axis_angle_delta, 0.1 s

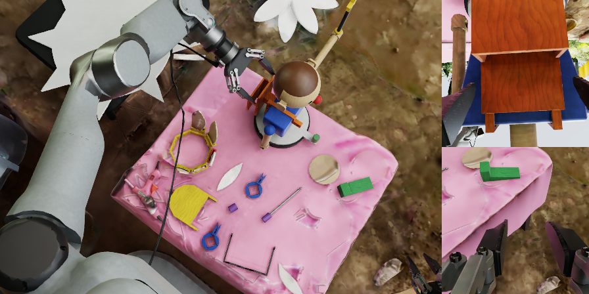R 474 -343 152, 47 56 -68, 76 -64 0, 41. L 587 202 146, 7 -87 -49, 100 8 -1, 90. Camera 158 -1 1275, 20 16 -97, 64 -77 0

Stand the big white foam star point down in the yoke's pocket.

right position: 0.0 0.0 0.0; gripper: 4.0
left position: -0.1 0.2 -0.1; rotation: 0.77 0.43 -0.48 0.2; gripper: 9.1
